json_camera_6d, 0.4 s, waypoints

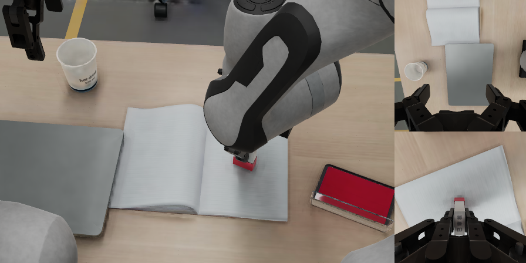R 80 29 1023, 0 60 80, -44 72 -53, 14. L -203 -136 811, 1 58 81, -13 81 -57, 85. Camera 892, 0 -59 -81
{"right": {"position": [0.080, 0.029, 1.023], "rotation": [0.899, 0.350, -0.263, -0.438, 0.723, -0.535], "gripper": 0.014}, "left": {"position": [-0.203, -0.136, 0.811], "rotation": [0.992, 0.101, -0.080, -0.129, 0.808, -0.575], "gripper": 0.085}}

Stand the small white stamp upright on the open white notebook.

{"right": {"position": [0.080, 0.028, 1.024], "rotation": [0.899, 0.351, -0.262, -0.438, 0.723, -0.534], "gripper": 0.000}, "left": {"position": [-0.203, -0.136, 0.811], "rotation": [0.992, 0.101, -0.080, -0.129, 0.808, -0.575], "gripper": 0.085}}
